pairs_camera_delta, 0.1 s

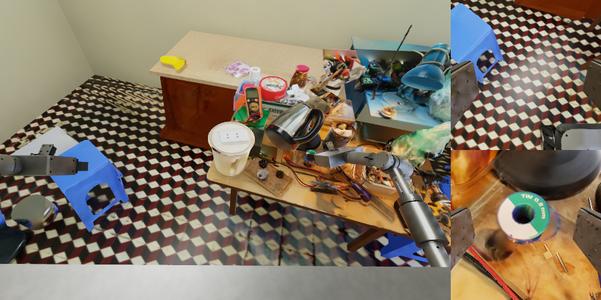R 399 19 923, -22 -4 97, 95 -23 21, 74. L -447 47 613, -1 9 100, 100 0 1, 78. Base. Camera 800, 1 -64 -77

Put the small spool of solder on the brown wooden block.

R: position x=-2 y=+0 z=+13 rotation rx=+0.5 ry=-0.1 rz=+0.0 grip=+1 | L: position x=+0 y=+0 z=+0 rotation rx=+0.0 ry=+0.0 rz=-0.1
